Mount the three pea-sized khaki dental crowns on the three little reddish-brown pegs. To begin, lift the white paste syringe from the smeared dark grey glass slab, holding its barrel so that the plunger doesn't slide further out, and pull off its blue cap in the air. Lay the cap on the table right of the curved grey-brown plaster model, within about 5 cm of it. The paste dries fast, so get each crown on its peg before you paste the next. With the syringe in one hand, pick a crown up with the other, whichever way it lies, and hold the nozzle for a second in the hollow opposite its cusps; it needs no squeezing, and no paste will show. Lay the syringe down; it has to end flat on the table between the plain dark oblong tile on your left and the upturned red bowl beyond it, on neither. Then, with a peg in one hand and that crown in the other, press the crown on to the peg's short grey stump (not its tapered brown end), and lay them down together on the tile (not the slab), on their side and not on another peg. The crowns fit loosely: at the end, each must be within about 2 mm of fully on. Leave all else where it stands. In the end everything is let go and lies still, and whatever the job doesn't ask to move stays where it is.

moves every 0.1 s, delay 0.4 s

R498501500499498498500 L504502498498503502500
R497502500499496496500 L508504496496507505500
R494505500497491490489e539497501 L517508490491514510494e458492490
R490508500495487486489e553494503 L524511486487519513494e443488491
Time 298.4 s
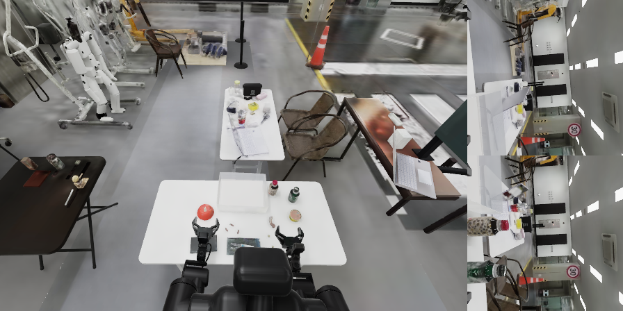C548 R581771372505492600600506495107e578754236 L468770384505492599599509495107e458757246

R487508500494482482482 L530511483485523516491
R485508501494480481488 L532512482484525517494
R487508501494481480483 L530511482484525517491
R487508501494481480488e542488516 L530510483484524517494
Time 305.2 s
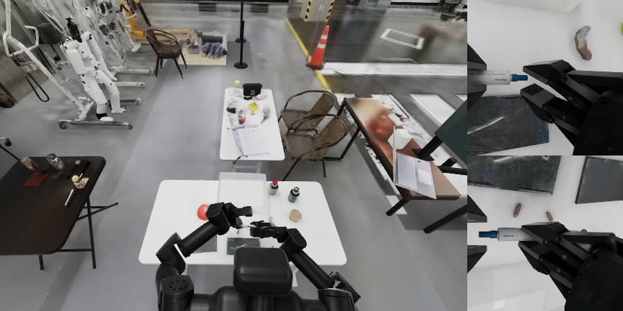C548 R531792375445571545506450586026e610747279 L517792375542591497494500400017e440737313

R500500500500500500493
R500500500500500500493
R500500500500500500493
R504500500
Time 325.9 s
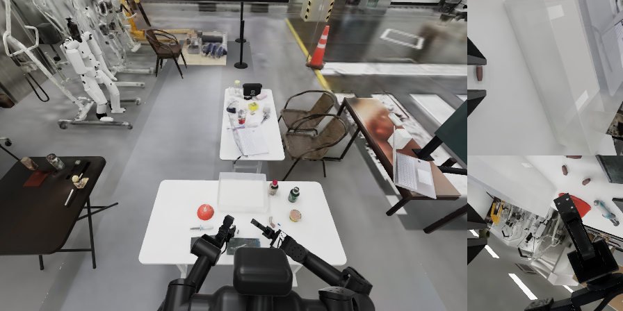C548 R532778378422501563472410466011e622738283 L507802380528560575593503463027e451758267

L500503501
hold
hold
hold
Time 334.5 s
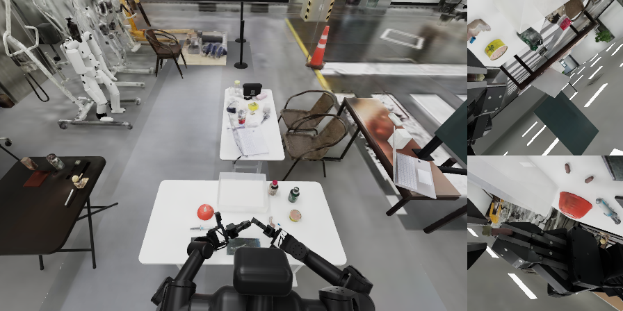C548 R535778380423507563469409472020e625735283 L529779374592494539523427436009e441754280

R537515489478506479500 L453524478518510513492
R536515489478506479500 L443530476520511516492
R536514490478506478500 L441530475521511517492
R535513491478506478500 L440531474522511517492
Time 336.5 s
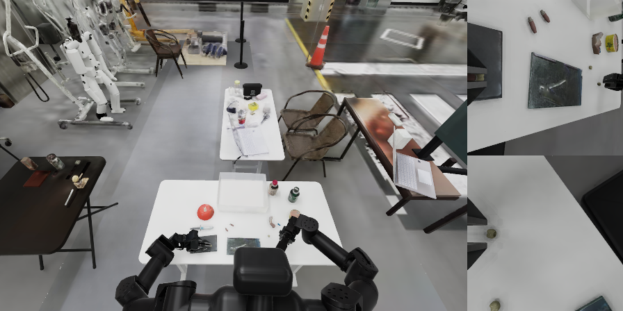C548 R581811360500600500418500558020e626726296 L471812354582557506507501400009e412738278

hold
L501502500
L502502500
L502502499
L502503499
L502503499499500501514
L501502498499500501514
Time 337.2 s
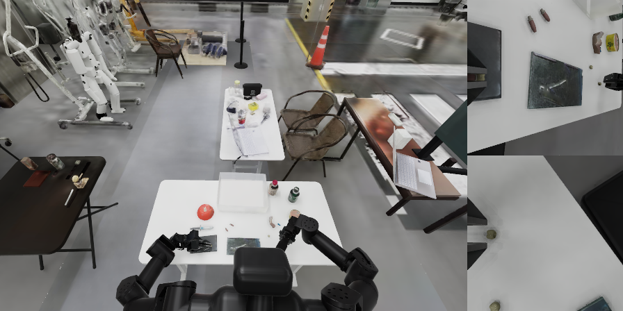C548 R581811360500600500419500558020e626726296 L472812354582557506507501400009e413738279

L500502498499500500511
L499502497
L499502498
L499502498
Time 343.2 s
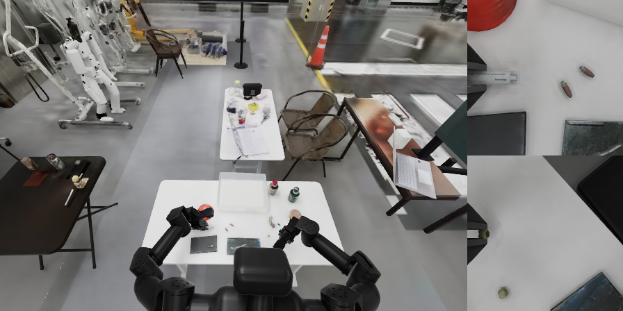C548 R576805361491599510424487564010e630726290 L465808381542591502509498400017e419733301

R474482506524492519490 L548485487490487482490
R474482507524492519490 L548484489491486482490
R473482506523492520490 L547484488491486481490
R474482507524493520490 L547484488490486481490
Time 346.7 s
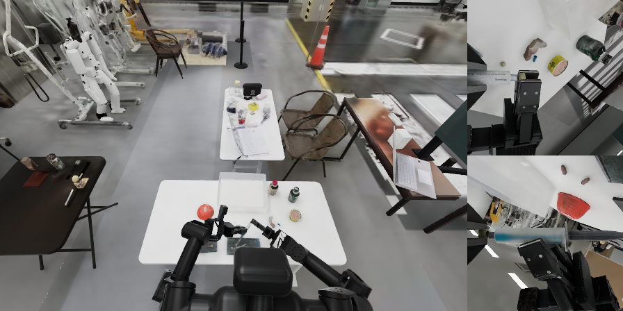C548 R532778378422500562473410466011e621740281 L523784366591539512536437432017e443753286

L504499502e497497506
R499501498 L503499501e496497505
R499501498
hold
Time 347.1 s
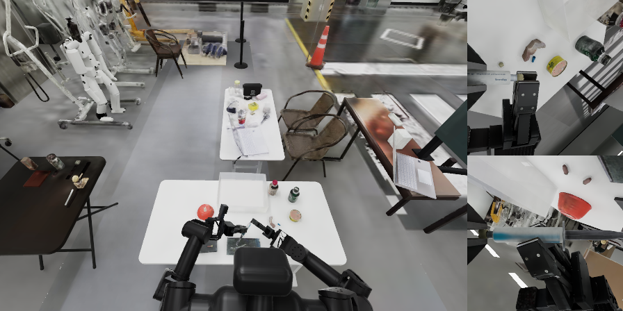C548 R532778378422500562473410466011e621740281 L524784367591539512536436432017e443753287

hold
hold
hold
hold
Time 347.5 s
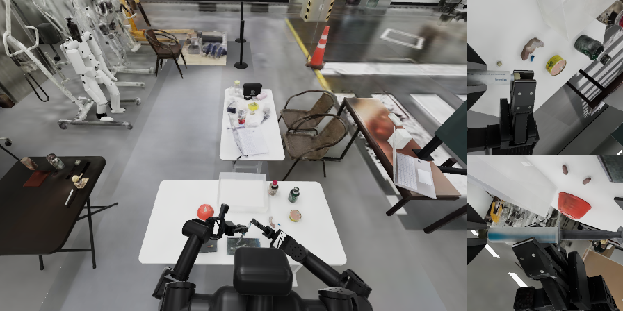C548 R532778378422500562473410466011e621740281 L525784367591539512536436432017e441752287

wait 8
L496503495
L492506490
L478511494503505506490
L465513502507510512490
L452514512511514518490
L447516514513516522490
L443517517514517523490
L444516516513518523490
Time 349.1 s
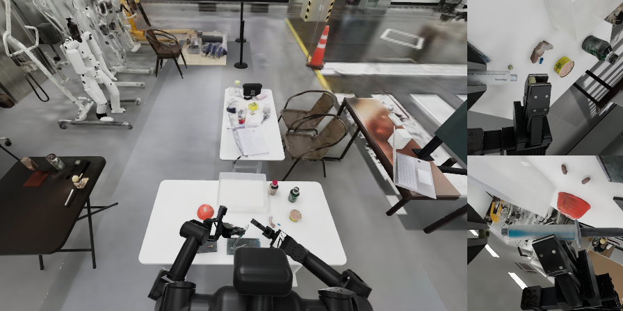C548 R532778378422500562473410466011e621740281 L516788366588546508536443426017e435749289

L443517516513517523490
L443516516513517523490
L443520514512516522490
L445523515511515521490
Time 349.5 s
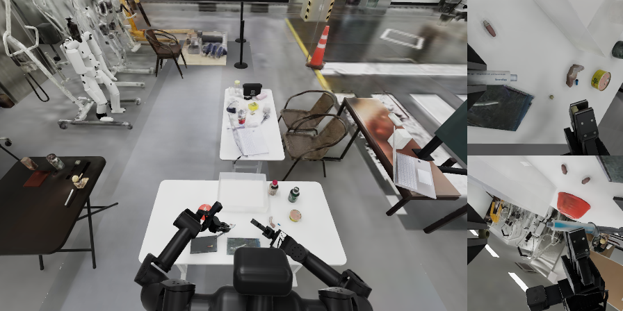C548 R532778378422500562473410466011e621740281 L493795373571571500529472408017e423738297

L460529508506509512490
L476531502501503504490
L489525499
L499516498
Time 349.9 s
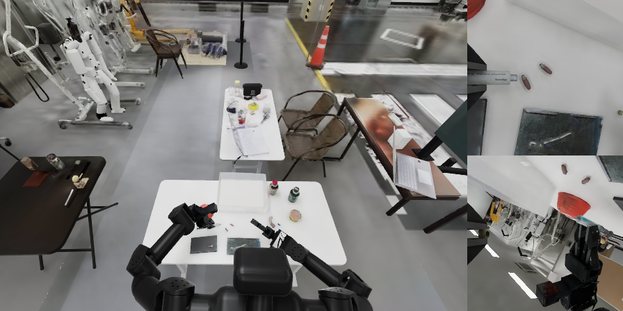C548 R532778378422500562473410466011e621740281 L470803381545589503510498401017e417731302

L502509499
L501507499
L501505499
L501503499
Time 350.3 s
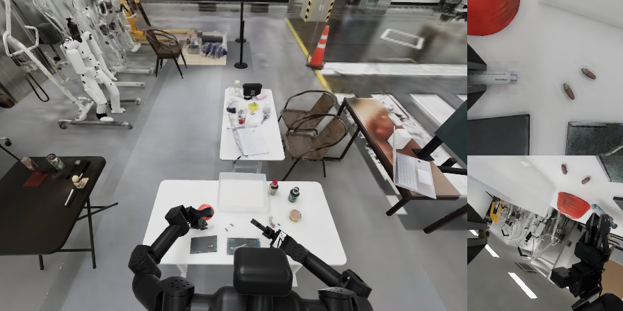C548 R532778378422500562473410466011e621740281 L464812382542591503507500400017e418731303

L501502499500500500516
L502501499500500500516
L502501499500500500514
L501501499
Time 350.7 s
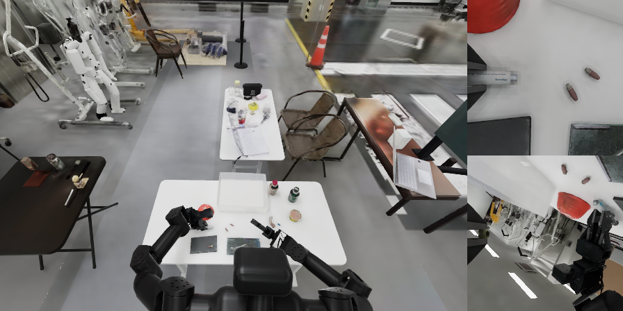C548 R532778378422500562473410466011e621740281 L463814382542591503508500400017e419731303

hold
hold
hold
hold
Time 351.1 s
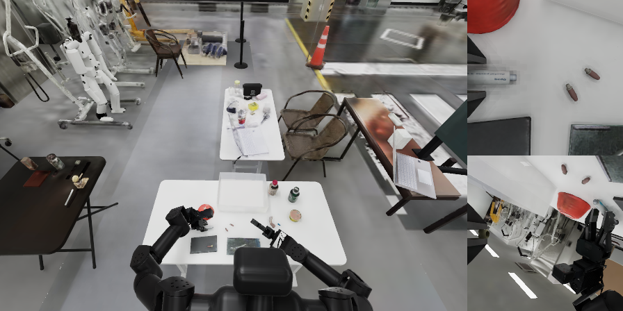C548 R532778378422500562473410466011e621740281 L464814382542591503508500400031e419731303

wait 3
R501500500 L500492500
R503500500 L500484500
R506500500 L505474501502490497500
R509500501 L511469501504479495500
R513499502 L517479498505470494500
R517500502 L520491498505465492500
R518500502 L523499495505464491500
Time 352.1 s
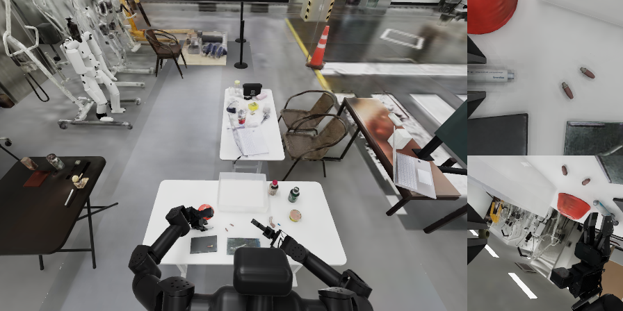C548 R533778378422500562473410466011e622739281 L465809382543590507514501401032e417732300

R518501502 L523500496506463492500
R515500502 L523500496506463492500
R513500501 L523500495507463492500
R508500501 L522500495508462494500
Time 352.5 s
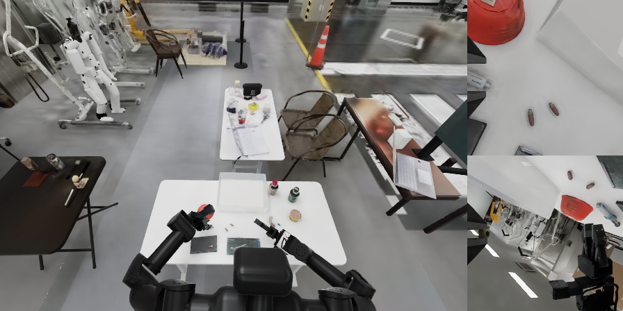C548 R538778378421500562473410466011e624737280 L472803383540584536560505420032e421740289

R505500501 L523501495508462495500
R502499501 L524502495508463495500
L524502495509463497500
L521504495508463499495
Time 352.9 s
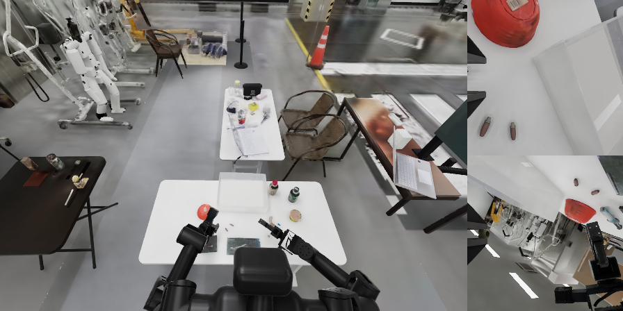C548 R543778378422500562473410466011e626736279 L479802383518575563594507466032e443755274

L524504495509461500495
L526507496509463501494
L527510497508467501500e507495550
L518515501504483501500e503495540
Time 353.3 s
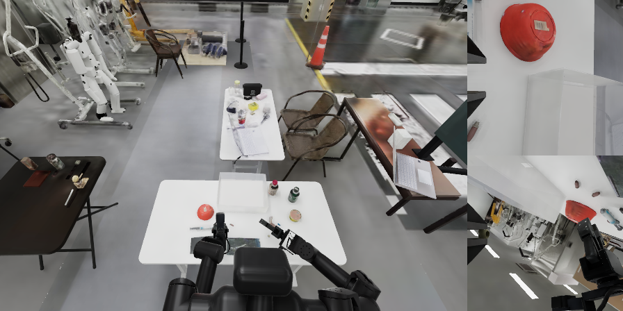C548 R544778378422500562473410466011e626736279 L486802382482565573598504521031e466759267

L508516506502497502500
L500511502
L501503501
L501499502
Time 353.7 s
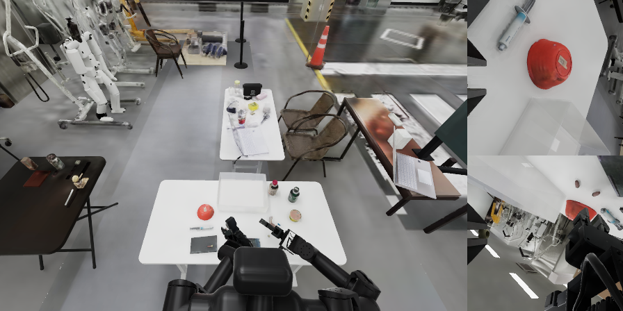C548 R544778378422500562473410466011e626736279 L494806380450558564579500562026e469758276

L501499502
hold
L501499501
hold
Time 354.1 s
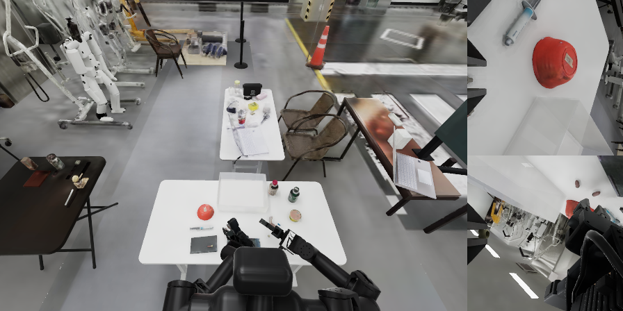C548 R544778378422500562473410466010e626736279 L494808380449558564578500562026e469758279

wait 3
L500504501500501500500
L501507500500503500500
L500510499500502500495
L499512498500500500495e492498510
L499510498e491498512
L499504502
L500503501
L500503500
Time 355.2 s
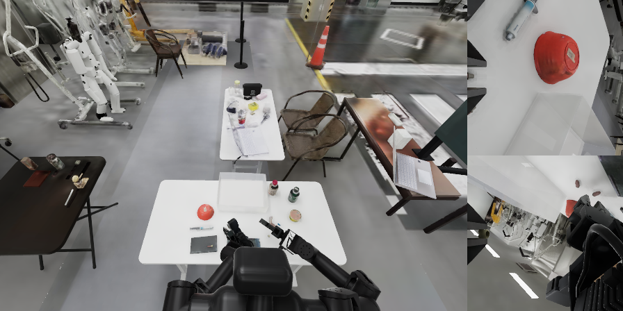C548 R544778378422500562473410466011e626736279 L495812380451558565579499561022e469758280

L500501500500500500479e495499506
L500500500500500500479e494499505
L499500501500500501489
L499501499499500500492
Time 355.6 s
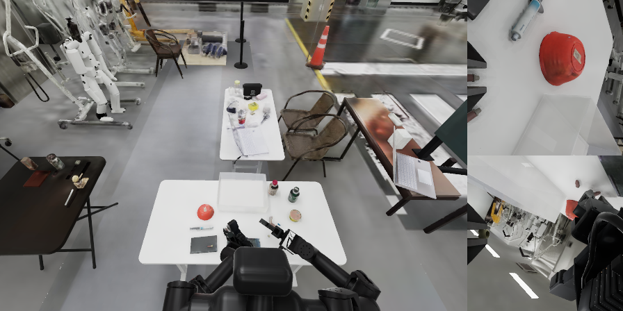C548 R544778378422500562473410466011e626736279 L495814380451557565580500560021e467757283

L499501499499500500492
L499500499500500500492
hold
hold
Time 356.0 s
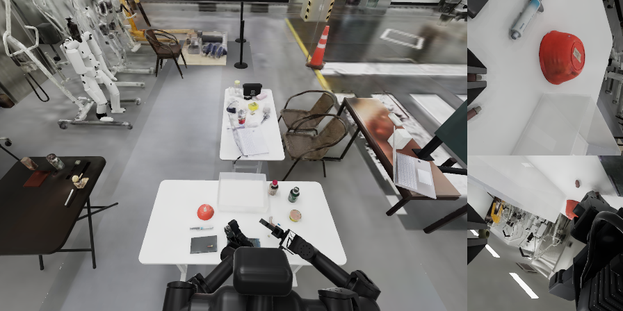C548 R544778378422500562473410466010e626736279 L495814381451558565580500560009e467757284

hold
hold
hold
L500491501
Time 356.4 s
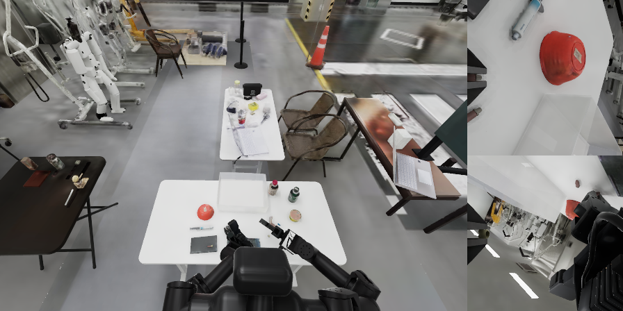C548 R544778378422500562473410466010e626736279 L495814380451558565580500560009e466757284

L500483500
L508473499503508494492
L516468497505515489492
L521476493507521485492
L525484492508524481492
L523490489508525481492
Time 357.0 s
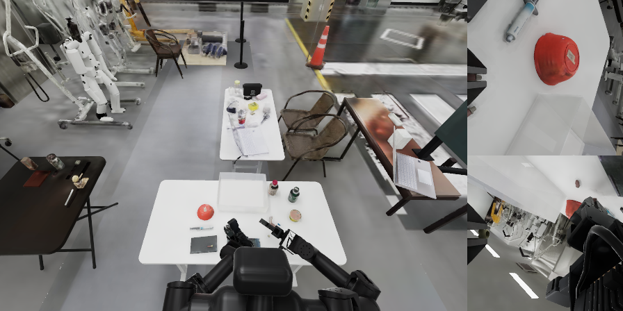C548 R544778378422500562473410466010e626736279 L496807381456558568582496557009e461757282

L524489490508525481492e459490486
L523490489508524482492
L523488491509524482492
L522490490508524482492
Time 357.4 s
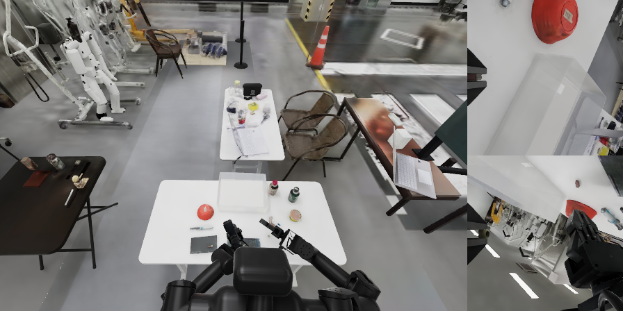C548 R544778378422500562473410466010e626736279 L507798379498556583591467524009e445756276

L521490491508524482492
L521491492508524482492
L521490494508524482492
L521490494508524482492
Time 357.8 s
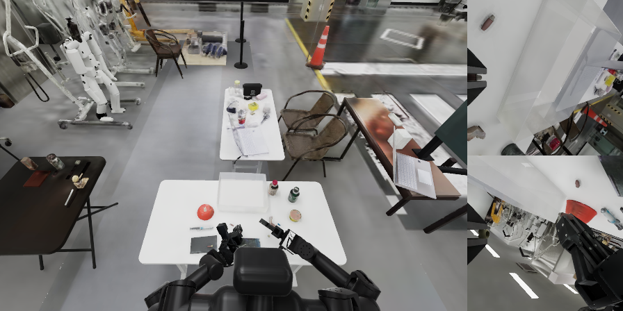C548 R544778378422500562473410466010e626736279 L518792374544540581579441486009e432752274

L521490494508524483492
L522490497507522484492
L523488501507520485492
L518490509504511492492
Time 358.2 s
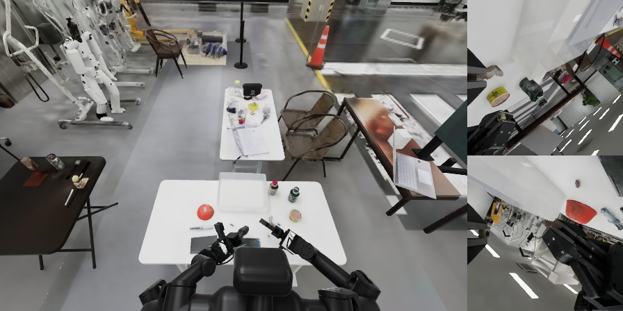C548 R544778378422500562473410466010e626736279 L528787370579513560548425454009e430750278

L513492515501503498492
L507494509
L503498502
hold
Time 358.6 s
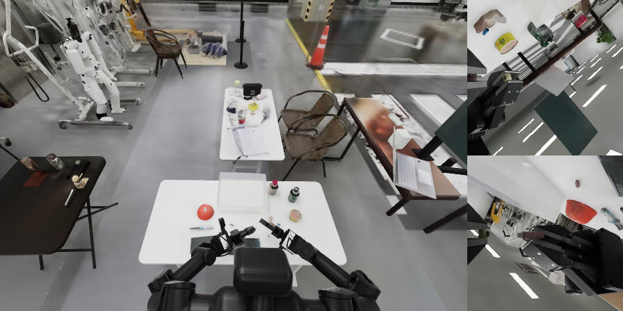C548 R544778378422500562473410466010e626736279 L536782369592491537518423439009e435750287

hold
hold
hold
hold
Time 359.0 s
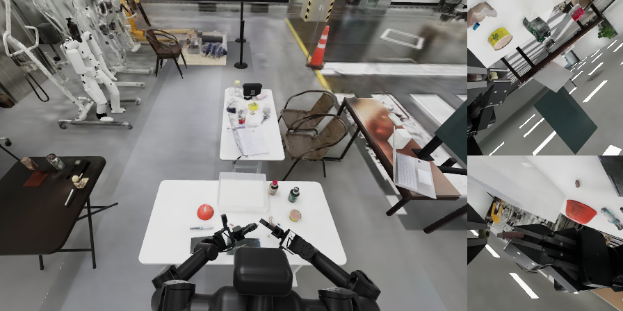C548 R544778378422500562473410466010e626736279 L538781371592491537517423438009e438750290

L501500502
L502500504
L502498505
L502497504
L502497504
L502497504
L502498504
L502498504
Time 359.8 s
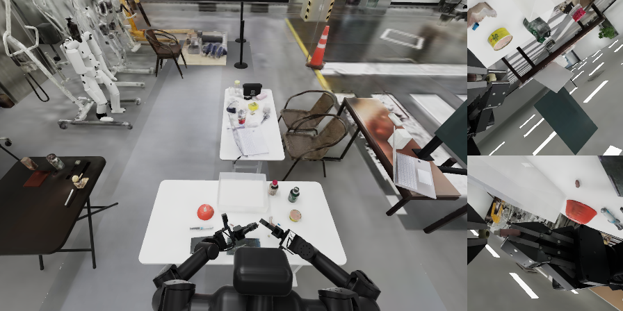C548 R544778378422500562473410466010e626736279 L539781372593491537517423438009e439750291

L502498504
L502497505
L502497504
L501498504
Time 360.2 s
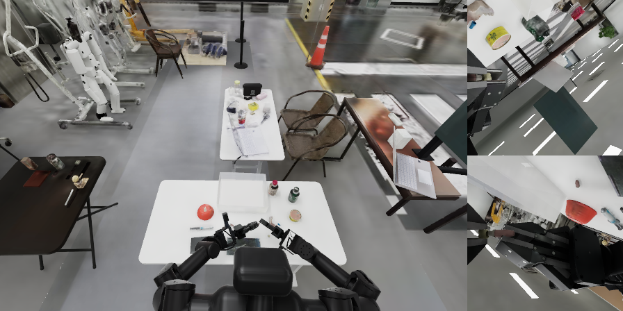C548 R544778378422500562473410466010e626736279 L540780373593491537516423438009e439750292

L501499502
L500499502
hold
hold
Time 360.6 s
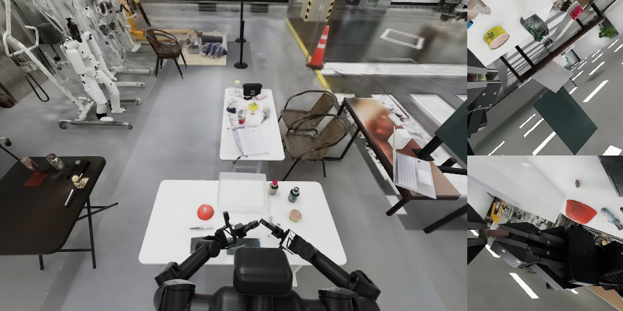C548 R544778378422500562473410466010e626736279 L541779374593491537517423438009e440750293

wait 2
R500500499500500500514
R500500500500500500511
R500500500500500500508
hold
R504497505
R509494511499501500500
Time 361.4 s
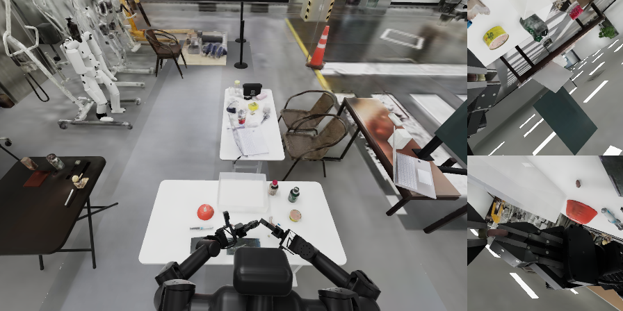C548 R544778378422500562473410466016e626735279 L541779375593491537517423438009e440750293

R512498511490505501500
R511504506482509502500
R507509497476510503500 L492503498503501502492
R506513493472511503500 L484505496505502504492
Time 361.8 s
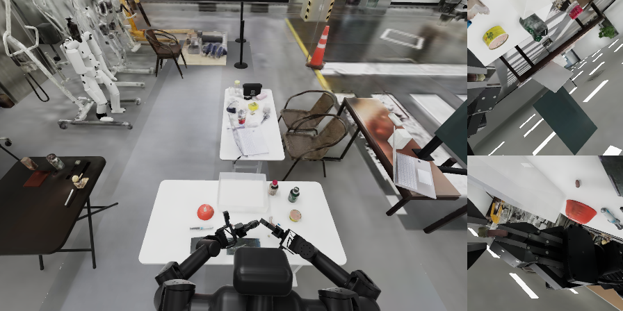C548 R545777380422500562473409467020e627735279 L541779375593491537517423438009e440750293

R506513492472512503500 L465513493511505508492
R507512492473513504500 L452518489517508511492
R506513492472513504500 L441523489519508514492
R506514493472512504500 L438524488520508515492
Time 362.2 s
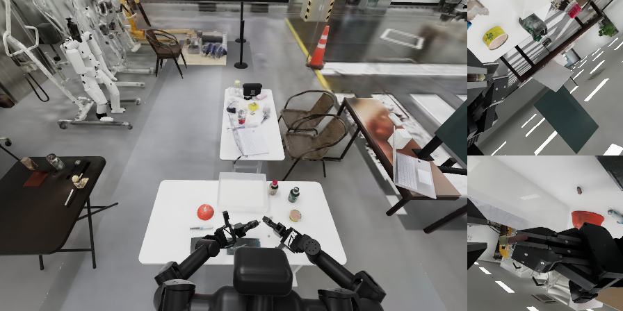C548 R549781381432520570476403504020e629733277 L538780375593492535518426435009e437749293

R505512493473512504500 L436525488520508515492
R504512493472513504500 L436525488520509515492
R503511494472513504500 L436524488520509515492
R503510495473512504500 L436524489520508515492
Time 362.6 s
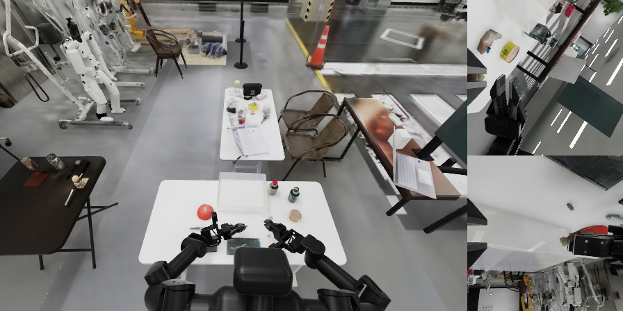C548 R553787378443546568487413548020e630734273 L515787371598499522519451415009e429745293

R503509496473513504500 L436526489518507516492e502500504
R504508497473513504500 L436526491515506517492e508501509
R502508497473513505500 L449525495507503519492
R504510499473513504500 L461525499501500521492
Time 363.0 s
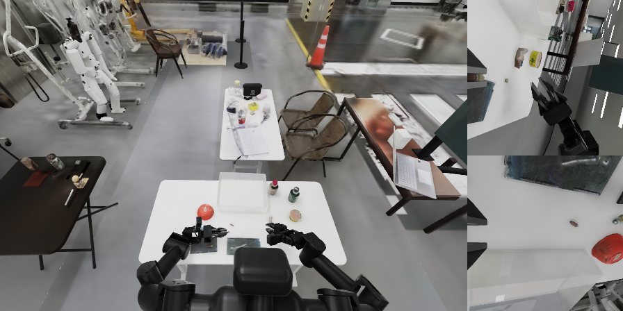C548 R555794374451570553504442581020e627736274 L489797366599514510512484402009e424742293

R503517500476512504500 L482518499499501520492
R503523501479511503500 L499513498497501518492
R501523500488506502500 L508506496498502511492
R498518502497502501500 L507503496499502506492
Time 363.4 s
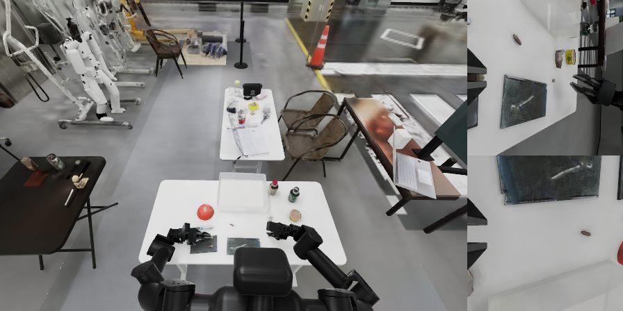C548 R558800370454584528524481595020e621740280 L468808364592539508509500400009e421739294

R498511500 L506503497499501504492
R498504499 L506502499
R498500500 L504503499
R498500500 L503504499
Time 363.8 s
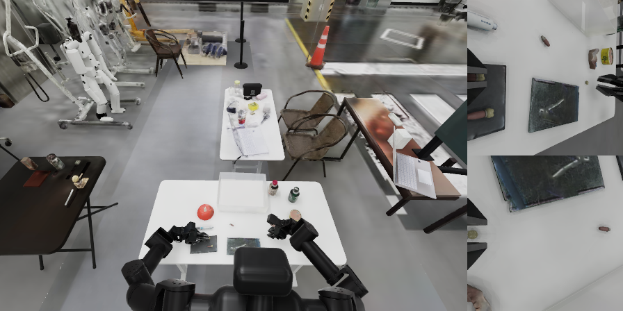C548 R559808371453587517534500594020e616742285 L468812364583555507508500400009e414734292

R498501500 L502503499
L501502498
L500502497
L500503497
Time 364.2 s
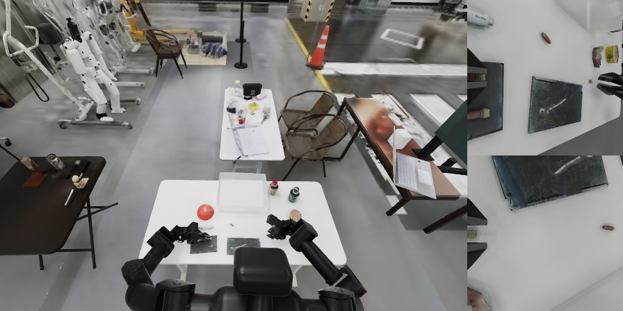C548 R559809370453587517534500594020e615742285 L470812365582556507508500400009e414734292

L499502497
L499502497
L499502498
L500502498
L500502498
L500502498
L500502498
L500501499
L500500499
L500500499500500501514
L500500499500500501514
L500500499500500500512
hold
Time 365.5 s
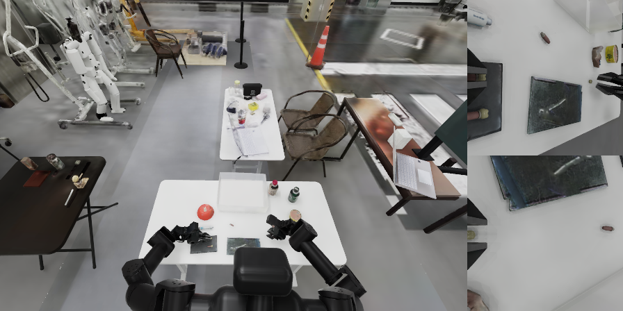C548 R558810370453586517534500594020e615742285 L470812365582556507508500400009e414734292

hold
hold
hold
hold
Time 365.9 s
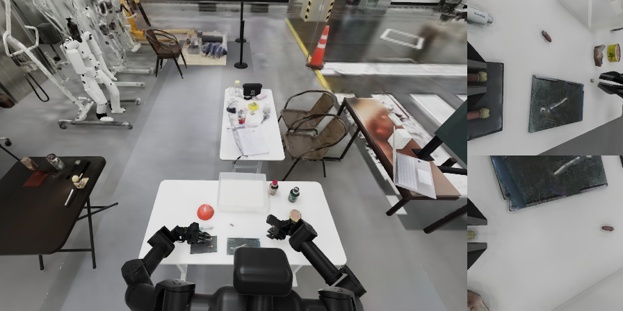C548 R558810370453586517534500594020e615742285 L470812364582557506508500400021e413733292

hold
L499493501
L497487501
L494479508500500506500
L492475515499500512500
L492481528499501520509
L491494536499501526509
L494495537499501525511
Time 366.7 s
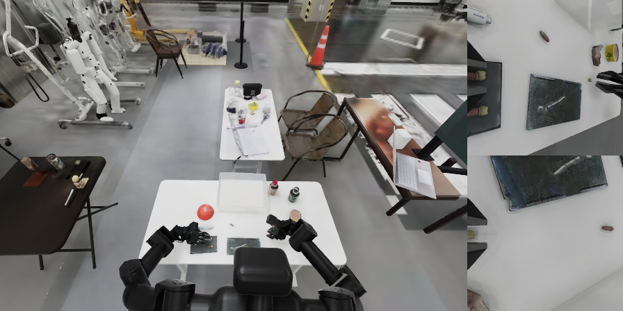C548 R559810370453586517534500594020e615742285 L469809364579560506508499400022e411730293

L496495534499501522507
L499500523500501514505
L502504514501501506500
L499505505
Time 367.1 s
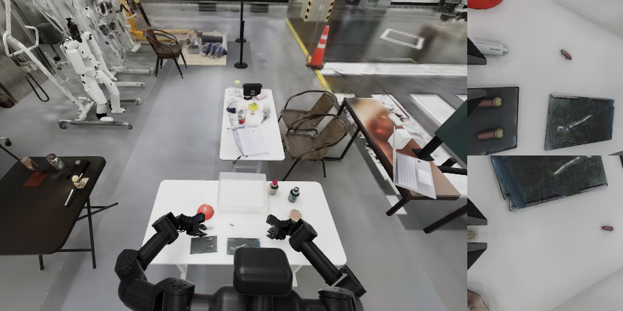C548 R559810370453586517534500594020e615742285 L464807374558582504508499400030e409725297

L500500503
L501497502
L501497502
L501498502
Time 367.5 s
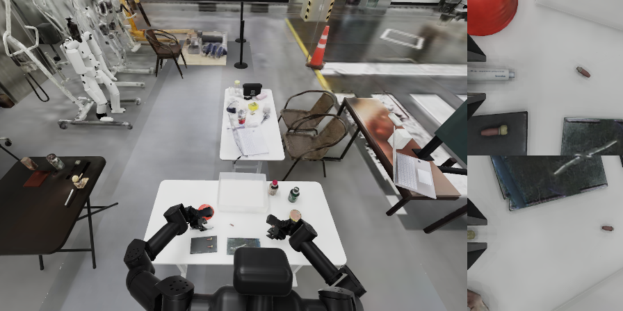C548 R559810370453586517534500594020e615742285 L463809381542591503508500400036e414724305

L500498502
L501498501
hold
hold
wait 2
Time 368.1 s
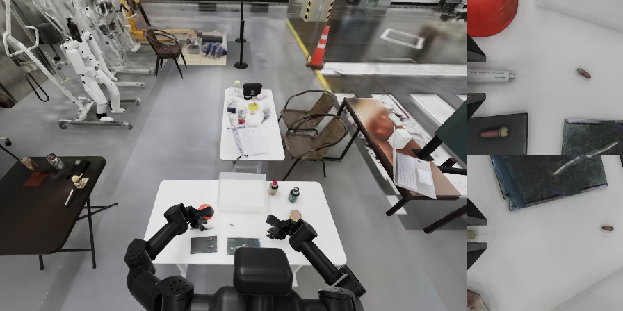C548 R559810370453586517534500594020e615742285 L464809382542591503507500400036e414724305

L499506501
L499513502500499500500
R499504501500497500500 L500514501499499500496
R499508502500495500500 L501513499
R500510501 L501510499
R500510500 L501508499
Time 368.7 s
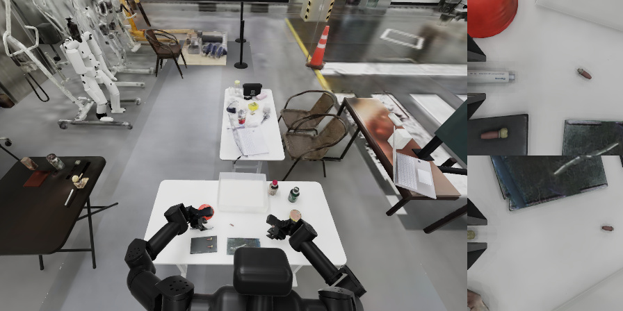C548 R559810370453586517534500594020e615742285 L463810383542591504508501400036e415725306

R500508499 L501505499
R500507499 L501504498
R500505499 L501502499500500500468
R500503499 L501502499500500500468
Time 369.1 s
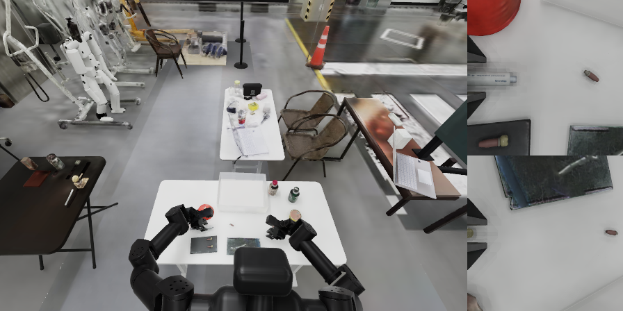C548 R558813371452586515530500595020e614742286 L463814383542591503508500400033e417726306

R500502499500500500480 L501502499500500500480
R500501499500500500480 L501502499500500500484
R500501499500500500490 L500502499500500500484
R500501499500500500490 L500502499500500500484
